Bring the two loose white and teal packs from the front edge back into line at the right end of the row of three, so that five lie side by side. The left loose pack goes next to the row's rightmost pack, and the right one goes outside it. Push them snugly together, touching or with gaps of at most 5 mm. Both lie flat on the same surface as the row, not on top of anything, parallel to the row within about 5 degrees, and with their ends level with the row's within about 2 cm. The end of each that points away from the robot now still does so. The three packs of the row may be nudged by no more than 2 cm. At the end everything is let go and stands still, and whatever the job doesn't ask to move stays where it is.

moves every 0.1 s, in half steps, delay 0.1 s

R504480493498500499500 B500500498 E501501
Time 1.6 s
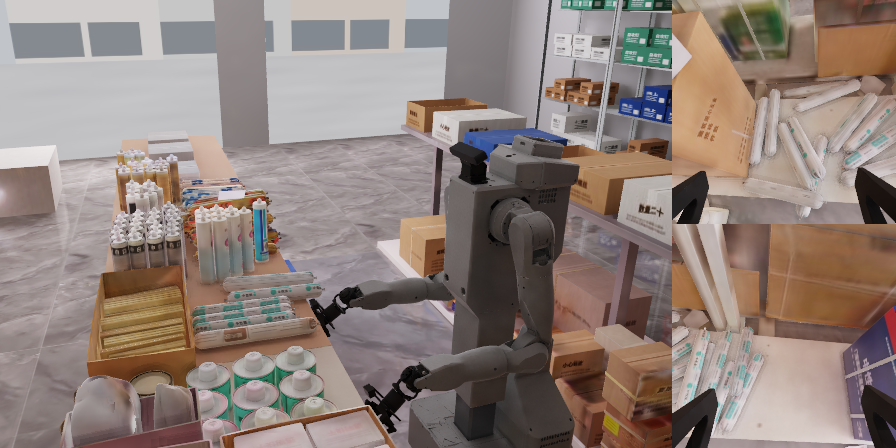C520 R475806781422559480466488593089e621778823 L527813642430562464467516593089e665778702 E500527

R510462482494502500500
R515440475489504501500
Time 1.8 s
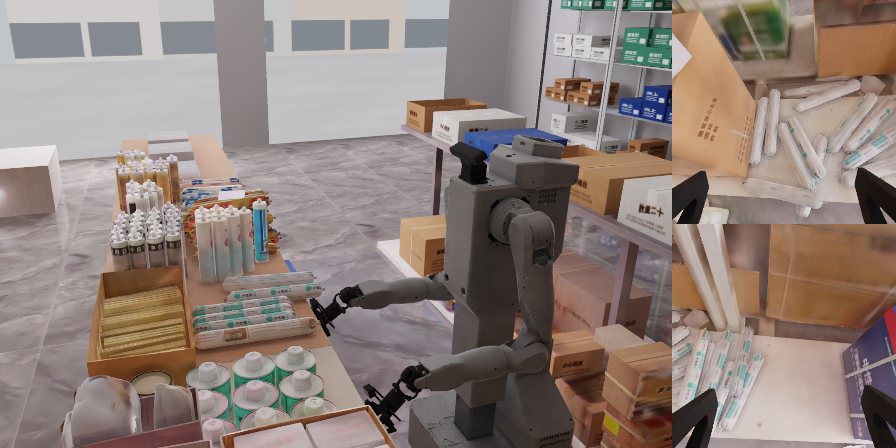C520 R475804781422559480467488593089e621778822 L527813642430562464467516593089e665778702 E500527

R519436469488504498500
R521434465486502497500
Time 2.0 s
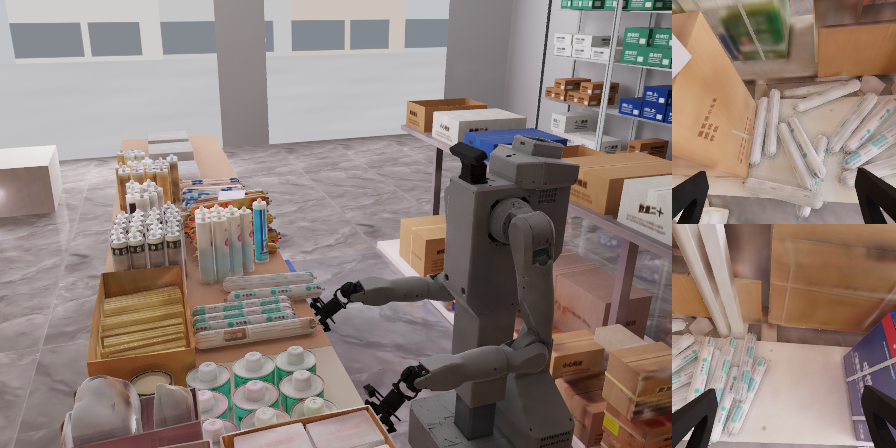C520 R476797779421558479468490594089e622778820 L527813642430562464467516593089e665778702 E500527

R513460479490502499500
R510458482492504499500
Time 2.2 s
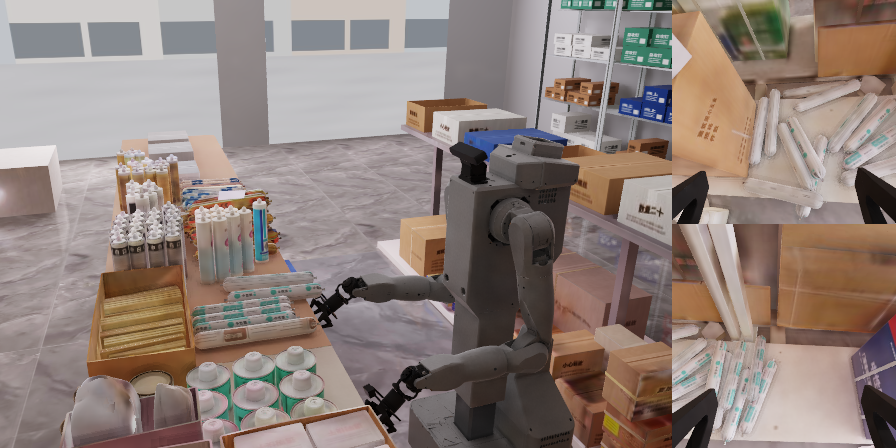C520 R477793776422558477468493594089e623778818 L527813642430562464467516593089e665778702 E500527

R513448479492504497500
R517430468487504500500
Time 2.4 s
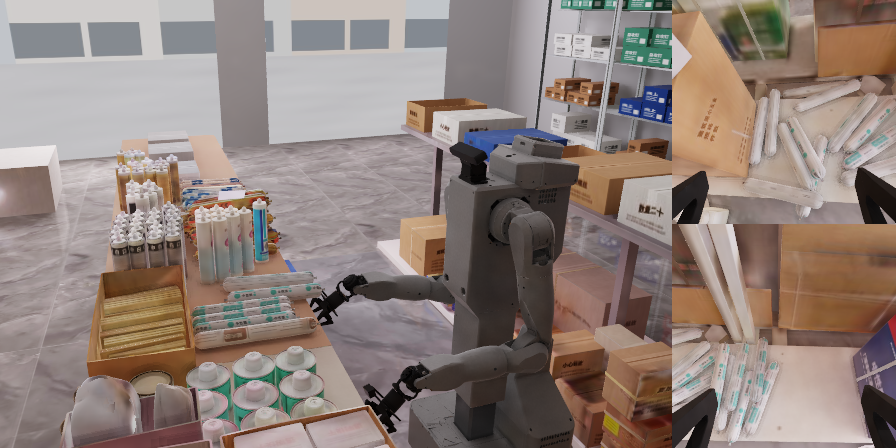C520 R478788776422558478469496595089e623779816 L527813642430562464467516593089e665778702 E500527

R512444472489502501500
R514452473490502499500e498500487 L500494500
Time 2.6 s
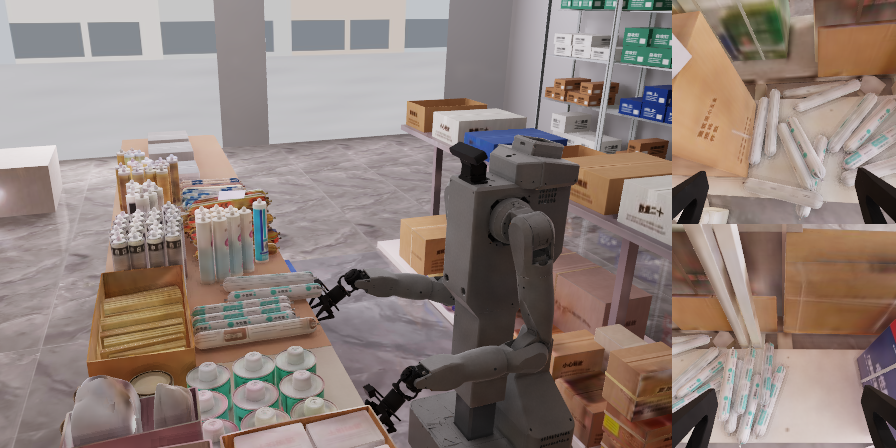C520 R479780773421556476470499595089e623779813 L527813642430562464467516593089e665778702 E500527

R515448475490502499500e496500488 L500488500
R515430475489502501500 L500482500
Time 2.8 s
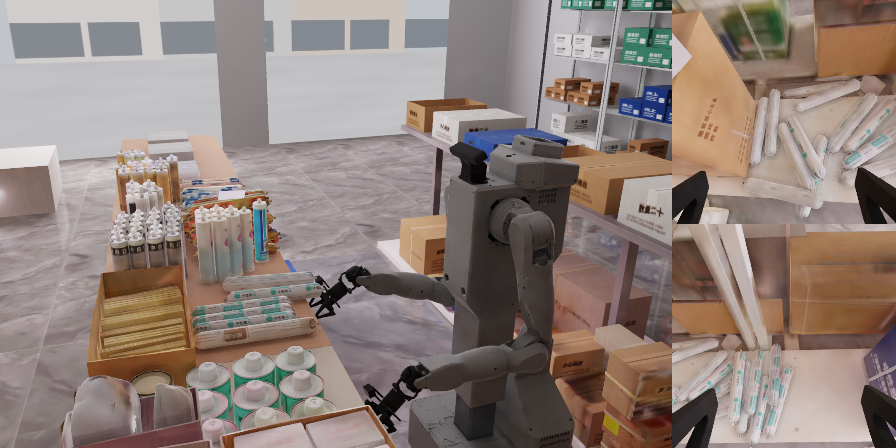C520 R481777771421557475472503596089e623779811 L527812642430562464467516593089e665778702 E500527

R512446477492502499500 L500486500
R515448475494498498500e449492599 L501486498
